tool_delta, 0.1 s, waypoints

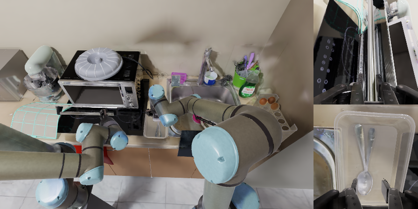R 0 859 585, 0 98 22, -100 0 1, 45. L -313 760 527, -51 44 74, 2 -85 52, 24. Camera 1101, 0 78 62, 100 0 0

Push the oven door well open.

R502499502501500500499 L501456498483501490501
